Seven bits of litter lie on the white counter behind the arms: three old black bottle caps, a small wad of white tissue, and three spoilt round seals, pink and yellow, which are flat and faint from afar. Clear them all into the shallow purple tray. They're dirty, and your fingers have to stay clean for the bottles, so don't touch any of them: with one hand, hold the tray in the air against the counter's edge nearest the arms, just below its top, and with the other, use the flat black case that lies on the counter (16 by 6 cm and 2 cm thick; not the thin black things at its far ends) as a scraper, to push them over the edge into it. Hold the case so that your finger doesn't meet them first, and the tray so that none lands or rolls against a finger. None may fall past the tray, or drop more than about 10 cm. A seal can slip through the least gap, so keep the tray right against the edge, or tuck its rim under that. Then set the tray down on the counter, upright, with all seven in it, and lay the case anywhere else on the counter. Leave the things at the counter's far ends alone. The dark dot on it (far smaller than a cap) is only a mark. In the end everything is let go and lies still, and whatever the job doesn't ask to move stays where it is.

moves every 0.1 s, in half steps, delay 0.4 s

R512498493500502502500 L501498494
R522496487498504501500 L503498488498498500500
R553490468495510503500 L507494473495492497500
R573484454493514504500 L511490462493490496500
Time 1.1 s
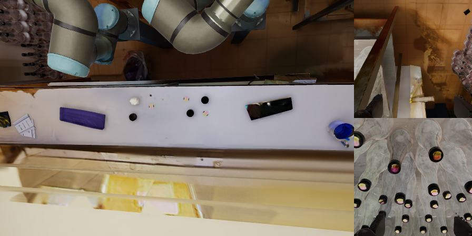C608 R536686411497588548400499496088 L270684341495587549400497495087

R605480431490520508500 L516486442491486494500
R616476421489522510500 L519484432489484493500
R622476404487524509500 L525482415485478492500
R617476399487524509500 L531480409482476491500
R610478387487526511500 L536480402482472489500
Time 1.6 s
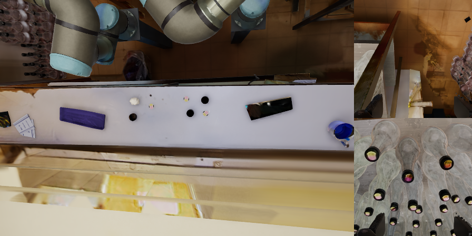C608 R548684402498590544400496504088 L272683334495589545401500489087

R603480383487526511500 L538480404482472489500
R591482372485528511500 L542482403480470489500
R584484368485528511500 L544482406478470488500
R575486360485530513500 L546484404478468488500
R568488358485530513500 L548486405478468488500
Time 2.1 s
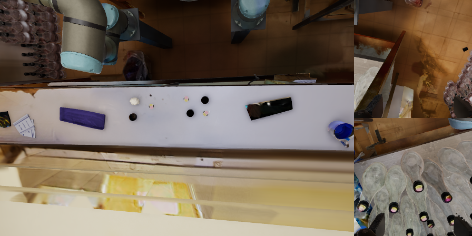C608 R577678375498594534405488527088 L279679311495595530406505467087

R556492353485530513500 L548490405477468486500
R549496349485530513500 L546494404477466486500
R539502347485530513500 L544500404477464486500
R534504346482530514500 L543504401475464486500
R523510345485530513500 L538508402475464486500
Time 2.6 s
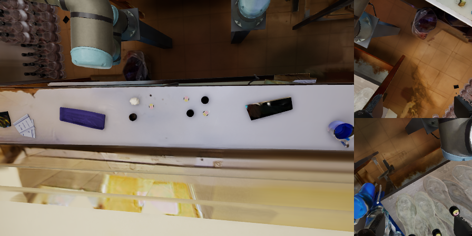C608 R592676346496597523414485549088 L289676291499599513416506446087

R518512342485530513500 L536512402475466486500
R505518343485530511500 L534516401477466486500
R500520341485528513500 L534518401477468486500
R488524345485528513500 L532522401479468487500
R482526345485526513500 L532526403481470487500
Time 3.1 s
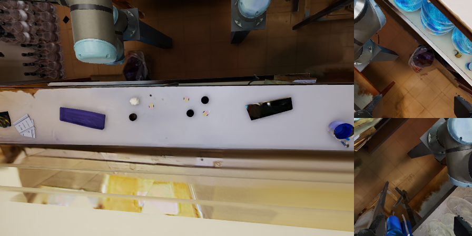C608 R599677311490599513430484570088 L299677269510599494435502424087

R469526348485526511500 L534528403481470487500
R461530348487526509500 L536528404480472489500
R449532354487526509500 L537530406480474489500
R442532356487524509500 L539530407482474489500
R428532363487522511500 L543530410484474490500
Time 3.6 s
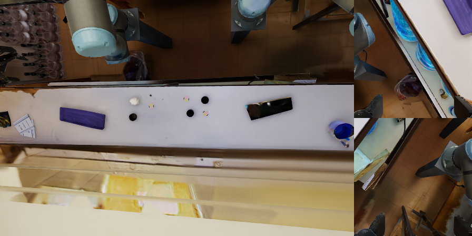C608 R596683275483598503449488585088 L306682246524595482456494410087

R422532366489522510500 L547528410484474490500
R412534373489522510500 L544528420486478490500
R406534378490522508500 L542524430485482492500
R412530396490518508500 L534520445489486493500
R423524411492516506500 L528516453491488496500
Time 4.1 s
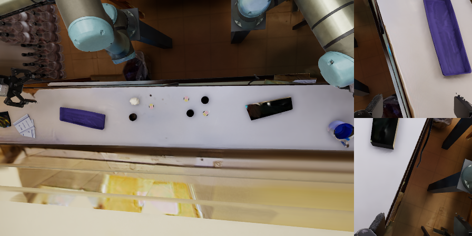C608 R582690242475597497467494594088 L316689224536590474475483405087

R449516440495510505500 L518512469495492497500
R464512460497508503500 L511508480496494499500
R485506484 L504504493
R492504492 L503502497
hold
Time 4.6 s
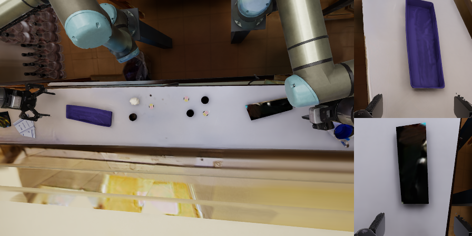C608 R563696219469595494481499598088 L323693212543585471485476404087

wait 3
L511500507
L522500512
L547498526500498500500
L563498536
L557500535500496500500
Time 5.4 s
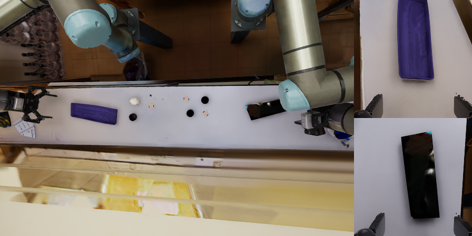C608 R561696217468595494482500598088 L324694211544585472486475404087

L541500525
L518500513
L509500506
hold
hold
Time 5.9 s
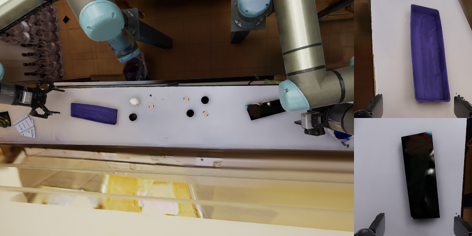C608 R561697217468595494482500598088 L335694217545585472488475404087

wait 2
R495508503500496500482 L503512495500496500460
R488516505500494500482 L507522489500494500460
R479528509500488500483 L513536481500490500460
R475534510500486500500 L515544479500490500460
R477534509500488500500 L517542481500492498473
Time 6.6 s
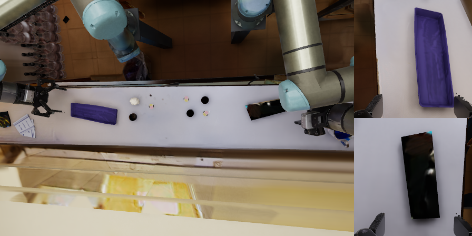C608 R561698217468595494481500598079 L337695217545585473489475404078

R483530504498494500500 L515534487500498498482
R490524500 L515524491
R492520498 L512522493
R496510499 L507512496
L502506499
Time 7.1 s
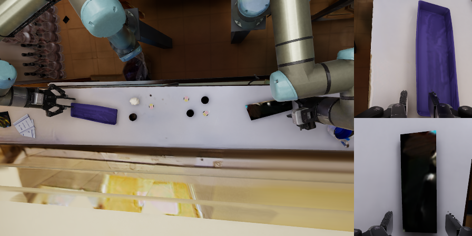C608 R556704219469595492473500596070 L340703214547585475494475403027

hold
hold
hold
hold
R502500500500500500460 L502500499500500500474
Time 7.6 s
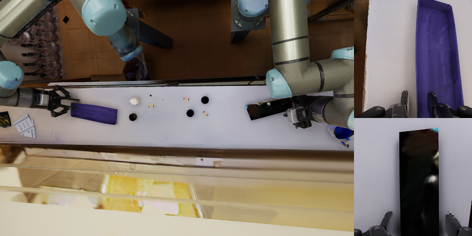C608 R555707219469595491473500596070 L341706213547585475493475403026

R500500500500500500460 L502500499500500500474
R500500500500500500460 L500500500500500500475
R500500500500500500460 L500500500500500500492
R500500500500500500460
R500500500500500500460
R500500500500500500460
hold
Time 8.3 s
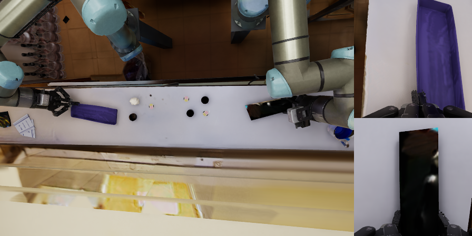C608 R555707219469595491473500596048 L341706213547585475493475403003

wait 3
R500490500 L500486500
R500480500 L500472500
R496458499 L502448507
R494446499 L507434514502498500498
R469452490500496500490 L524446547504494501498
R448468485500492500490 L537466575508490500498
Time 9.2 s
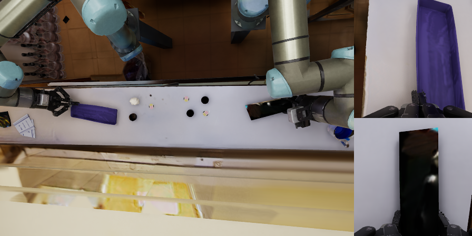C608 R555705219469595491473500596048 L341703213547585475493475403003

R415486475498488500490 L553488610511486498498
R400492471496486499490 L560492624513484499498
R382498467496484499490 L566494634513484499498
R380498469496484499490 L569492632515486499498
R388498471497486497490 L579506606513488499498
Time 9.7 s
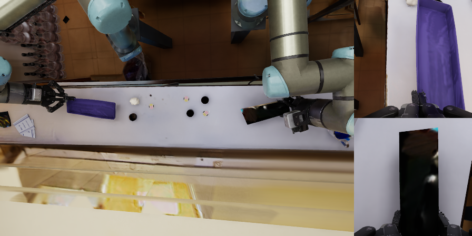C608 R547697216470595490469500595048 L348694225548586482499480402002

R398498471499488498490 L588518579508490500498
R425514478498490500490 L608540539504494501498
R446530485498492500490 L623552518
R477548494 L635562502
R490550498 L633562502
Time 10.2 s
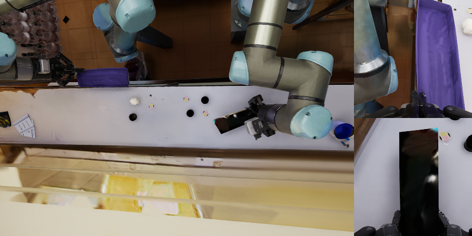C608 R521696209473595484458504591048 L365694252550587496510490401002

R500542500 L634562500500500502498
R500526500 L634562500
R500510500 L634560500
R500504500 L634558500
L621536493
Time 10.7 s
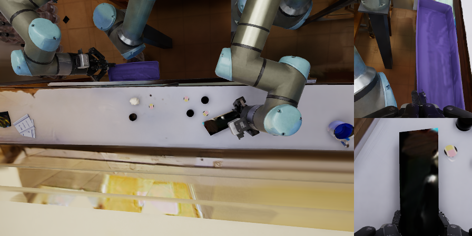C608 R514706207474595482455504589048 L395708254549587497511490401002

L610518488
L595502482
L593502482
L570500484
L550500490
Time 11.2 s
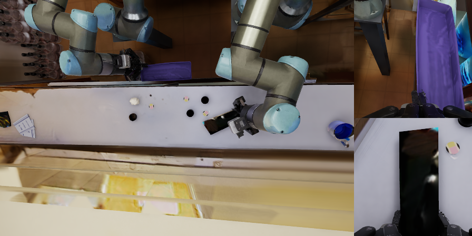C608 R514707207473595482455505589048 L424718253549587497511490401002

L522498495
L511498498
hold
hold
hold
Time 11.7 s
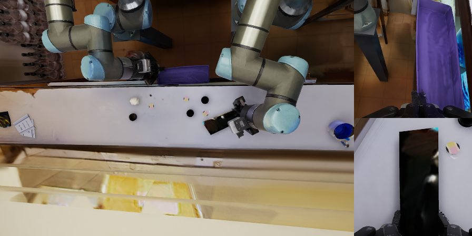C608 R514707207473595482455505589048 L438718250549587497511491401002

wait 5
R500502502 L499500487
R499500504 L500500475
R495500513 L499500479
R490500522 L500500492
R481500543
R473500559
R468500572
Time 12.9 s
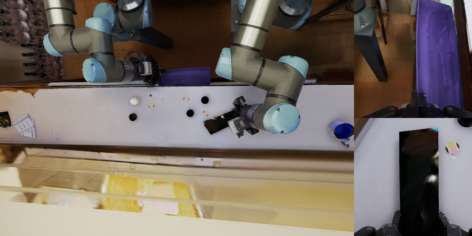C608 R514707208474595482455505589048 L439718247549587497511491401002

R467500574
R468500572
R468500572
R474500557
R481500545
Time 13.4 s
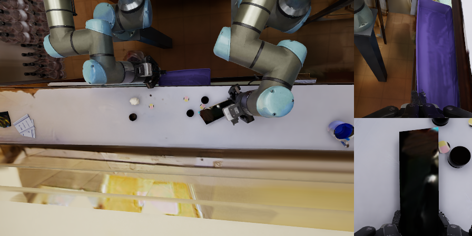C608 R508707221474595482455505589048 L439718247549587497511490401002

R487500530
R487500528
R488500526
R489500526
R489500526
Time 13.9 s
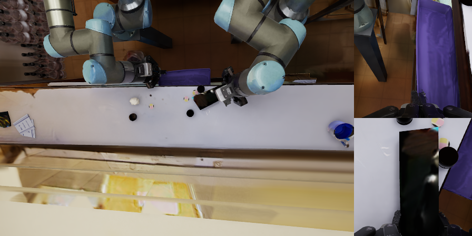C608 R503707233474595482455505589048 L439718247549587497511490401002

R489500526
R488500526
R490500524
R491500520
R491500518
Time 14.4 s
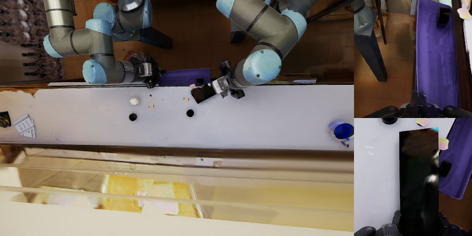C608 R500707239474595482455505589048 L439718247549587497511490401002

R496486507
R500474498
R504450476502504500490
R502440466502506500490 L502500500
R491454428500518500490 L504500501
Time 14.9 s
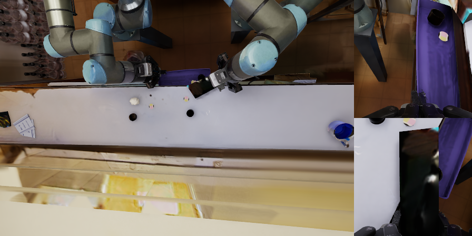C608 R498706244474595482455504589048 L439718247549587497511490401002

R481478403500528500490 L506500501
R470496369500538500490 L508500500
R466498360500542500490 L508500500
R466500354500544500490 L508500500
R466500354500544500490 L508498500
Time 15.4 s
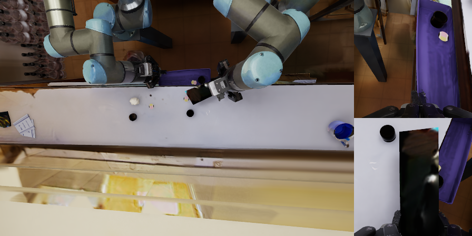C608 R497697232472595485464504593048 L439718247549587497511490401002

R471506375500536500490 L509500498
R474512395500532500490 L507498498
R486536439500518500490 L505498497
R494556468500510500490
R498556493
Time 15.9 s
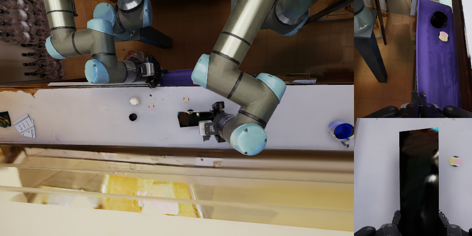C608 R490696200469595495497504600048 L441718247549587497511491401002

R499540496
R500518500
R500508500
hold
hold
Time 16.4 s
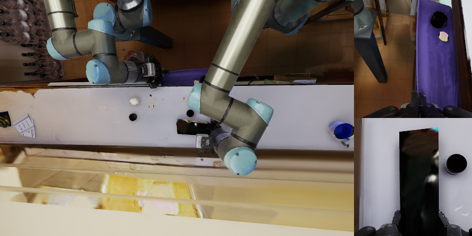C608 R488706192469595498506505600048 L441718247549587497511491401002

R500500508 L504500501
R502500519 L508500502
R504500544 L508500502
R505500563
R508500576
R508500578
R509500580
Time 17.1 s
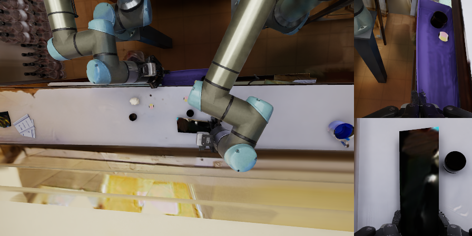C608 R488707195469595498506504600048 L443718247549587497511490401002

R507500580
R508500570
R505500557
R504500542
R502500533
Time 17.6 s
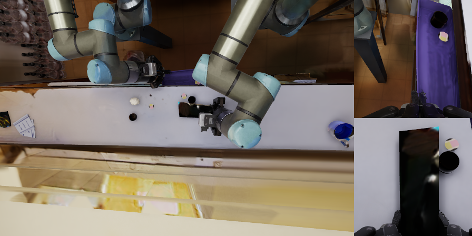C608 R490707213469595498506504600048 L443718247549587497511490401002

R504500528
R504500528
R504500528
R502500527
R503500523
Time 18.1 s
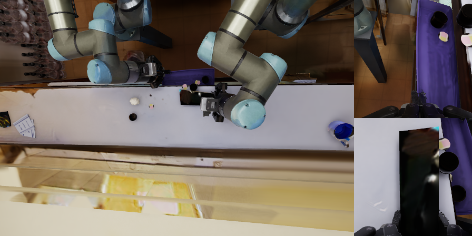C608 R491707223469595498506504600048 L443718247549587497511490401002

R501500521
R500488508
R499476498
R492452482 L494500501
R486438474 L487500501
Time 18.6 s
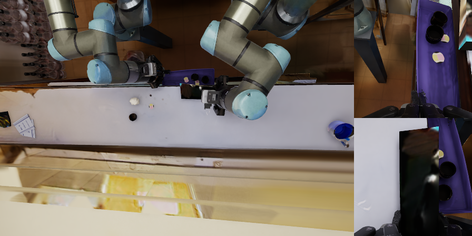C608 R492707228469595498506504600048 L443718247549587497511490401002

R457450457500496498490 L468500503
R433474447500492498490 L458502504
R402494431500490500490 L437504505
R389496423500488502490 L424504506
R382500420500488500490 L416504500
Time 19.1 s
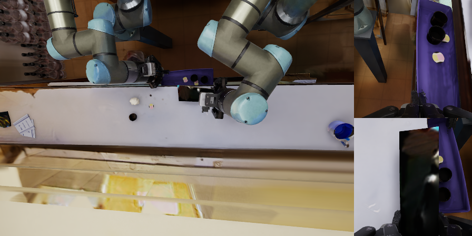C608 R489697224469595497505504600048 L440718247549587497511490401002

R384500420500488500490 L417502496
R405508434500492500490 L428502491
R424516449500492500490 L440500492
R459540474 L463502493
R479556487 L474500496
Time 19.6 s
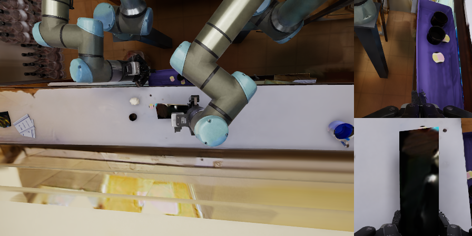C608 R464696207470595495496504600048 L424718248549587497511491401002

R499554498 L490500500
R499536498 L494500501
R500516500
R500506500
hold
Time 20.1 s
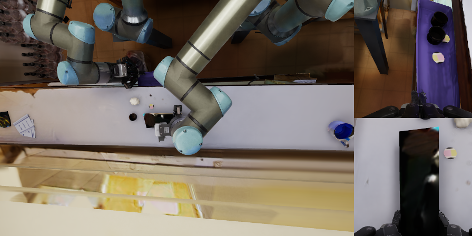C608 R455705201470595494493504600048 L415718246549587497511491401002

hold
R500500502
R499500504
R499500512
R499500520
R500500541
R499500555
R497498569
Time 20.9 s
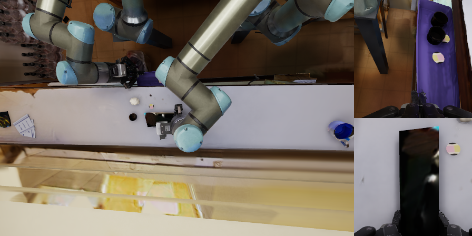C608 R454707201470595494493504600048 L414718246549587497511490401002

R497498573
R497498569
R499500564
R499500547
R500500535
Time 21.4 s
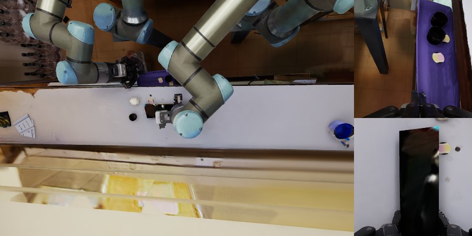C608 R454707214470595494493504600048 L414718246549587497511490401002

R498498524
R500498525
R498498526
R500500527
R499500522
